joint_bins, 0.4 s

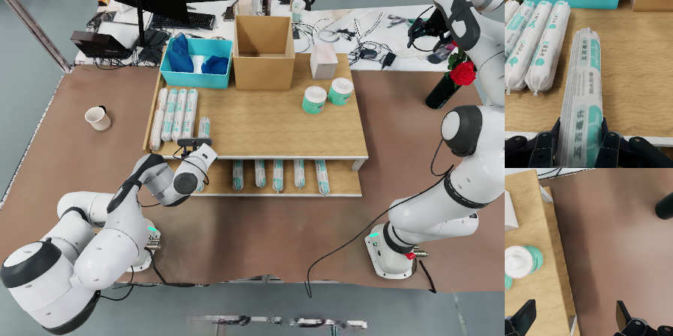R joints -4 7 -2 -80 3 90 5, 601 -570 495, 6 4 -100, -19 -98 -5, 88. L joints -5 -53 -72 -172 -19 163 -57, 303 251 223, 72 4 -69, 4 -100 -1, 41. Camera -279 26 1223, 45 2 -89, 2 -100 -1

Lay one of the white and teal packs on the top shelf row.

128 128 128 128 128 128 128 254 186 156 113 137 141 170 142 2
